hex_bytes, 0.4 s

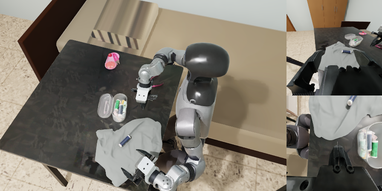R 2 986 627, -5 91 -40, -98 3 19, 1. L -45 914 345, -73 26 63, 63 -9 77, 81. Camera 1054, 0 82 57, 100 0 0

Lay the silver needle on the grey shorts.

B6580A99F80D94E80CFF1800800800800800800000
